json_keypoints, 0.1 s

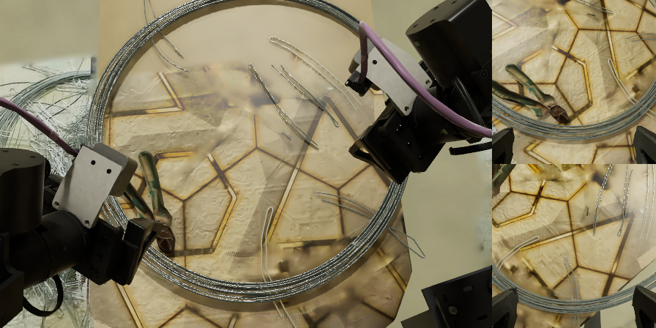R 217 -181 215, 37 38 -85, 55 -82 -13, 72. L 215 126 219, 32 -51 -80, -75 -65 12, 78. Camera 1 -1 852, 33 -3 -94, -31 -95 -8
{"right": {"points": [172.4, -226.7, 316.4, 191.1, -142.9, 220.7, 242.3, -218.6, 208.8]}, "left": {"points": [176.7, 187.3, 314.6, 178.4, 94.3, 224.4, 251.6, 158.4, 212.9]}}

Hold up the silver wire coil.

{"right": {"points": [182.0, -210.9, 301.0, 190.1, -143.6, 193.1, 240.8, -212.6, 187.9]}, "left": {"points": [183.1, 189.8, 295.4, 162.5, 101.0, 205.0, 245.8, 137.6, 196.2]}}
